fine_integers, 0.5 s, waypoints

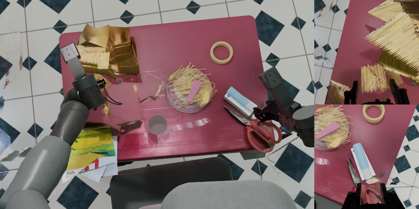R 316 -286 125, 40 15 -90, 35 -94 0, 37. L 476 233 32, 34 7 -94, 29 -96 3, 64. Camera 104 65 1286, 22 -3 -97, -14 -99 0
31571,-28645,12497,-29438,-5292,-6574,3674,47644,23258,3228,-30393,-4646,-5466,6424

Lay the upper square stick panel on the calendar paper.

31557,-28648,12489,-29431,-5286,-6555,3794,48232,23358,1358,-30450,-4874,-5479,6464
